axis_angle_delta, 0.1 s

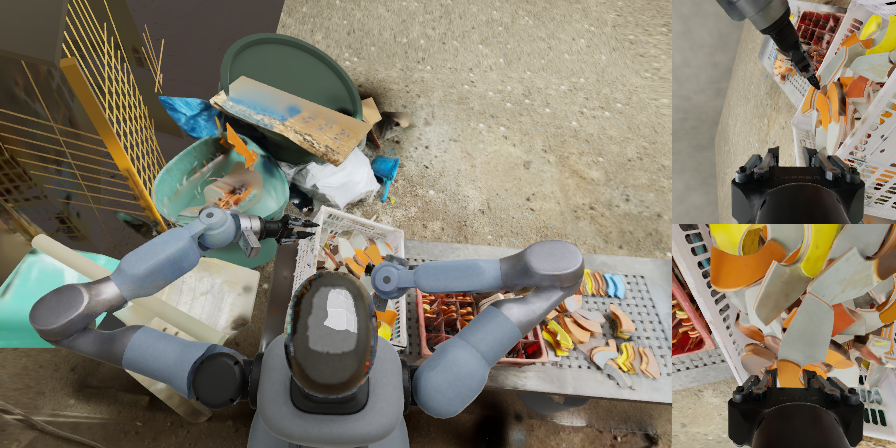R 397 -134 308, 51 2 -86, 22 97 15, 33. L 447 61 459, 33 -80 -51, -36 39 -85, 33. Camera -152 0 1447, 53 0 -85, 3 -100 2

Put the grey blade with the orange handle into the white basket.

right position: -0.3 1.6 -0.6; rotation: 0.34 -0.33 0.88 0.6; gripper: 0.0
left position: 0.4 -2.2 -0.1; rotation: 0.44 -0.48 -0.76 5.8; gripper: 3.2
